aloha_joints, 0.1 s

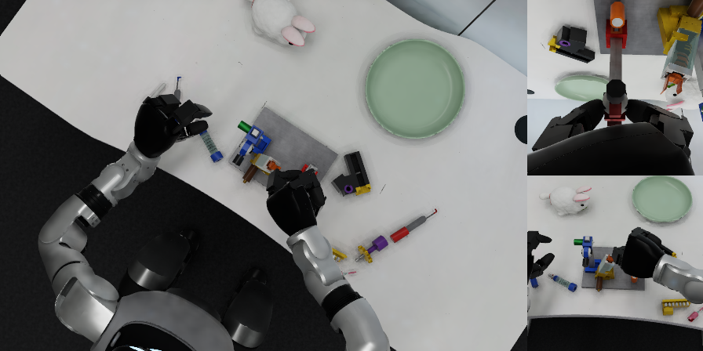R joints -73 -54 98 -13 -63 23 -9, 356 -48 146, 76 -4 -65, 4 100 -1, 21, tips -10 60 133, -10 90 131, -47 33 64. L joints -11 42 -24 10 27 -8 49, 359 165 149, 72 -55 -41, 48 -3 88, 30, tips 6 62 125, 8 100 131, 44 39 55. Camera 242 -26 1392, 6 4 -100, 50 -87 0
[-0.195, 0.740, -0.413, 0.183, 0.464, -0.144, 0.850, 0.31, 0.006, 0.062, 0.125, 0.008, 0.100, 0.131, 0.044, 0.039, 0.055, -1.282, -0.941, 1.702, -0.232, -1.094, 0.403, -0.164, 0.22, -0.010, 0.060, 0.133, -0.010, 0.090, 0.131, -0.047, 0.033, 0.064]

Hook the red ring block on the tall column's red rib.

[-0.195, 0.740, -0.413, 0.183, 0.464, -0.144, 0.850, 0.35, 0.006, 0.062, 0.125, 0.008, 0.100, 0.131, 0.044, 0.039, 0.055, -1.283, -0.931, 1.695, -0.210, -1.086, 0.390, -0.173, 0.44, -0.010, 0.055, 0.135, -0.011, 0.093, 0.132, -0.047, 0.033, 0.064]
